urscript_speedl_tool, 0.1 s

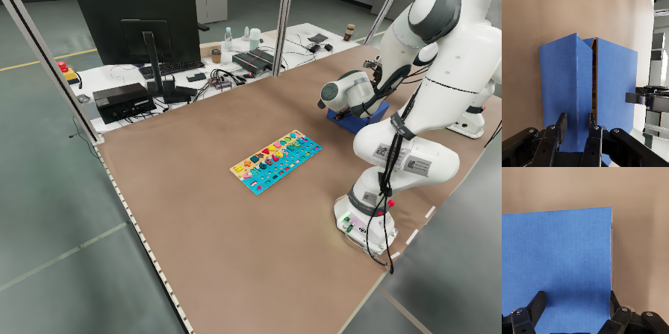R 690 635 1114, -17 97 -15, 73 23 65, 80. L 547 640 983, 61 58 54, 43 -82 39, 31. Camera 752, 6 75 66, 100 -8 0

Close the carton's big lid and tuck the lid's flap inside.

speedl(in_tool([0.000, 0.000, 0.000, 0.00, 0.00, 0.00]), a=5) # right
rq_move(23) # right
speedl(in_tool([0.000, 0.000, 0.000, 0.00, 0.00, 0.00]), a=5) # left
rq_move(167) # left
